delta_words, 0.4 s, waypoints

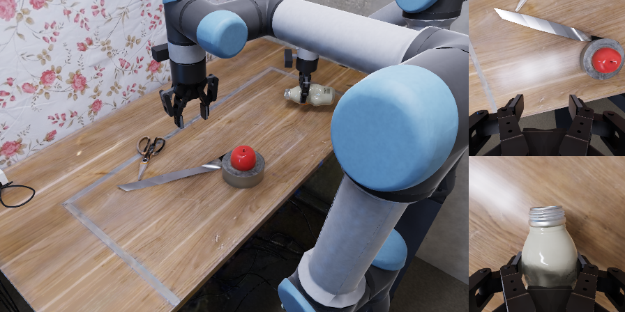R 257 753 1209, 1 100 0, 7 0 100, 57. L -93 522 735, 0 100 0, 82 0 57, 56. Camera 824, 1 66 75, 100 -1 0

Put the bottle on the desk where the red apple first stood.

R left 37 up 15 near 160 ccw 28 close 40 L right 0 tipaway 0 open 1
